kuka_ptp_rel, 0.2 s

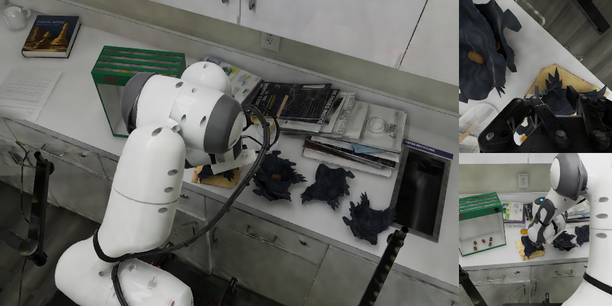R joints 5 39 3 -122 -29 165 -11, 560 91 75, 10 -8 -99, -69 71 -13, 48. Camera -135 -285 1227, 52 28 -80, 47 -88 0

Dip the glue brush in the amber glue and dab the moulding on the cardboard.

PTP_REL {A1 -0.71, A2 0.17, A3 -0.30, A4 2.97, A5 4.35, A6 0.72, A7 2.18}
GRIP(48.0)
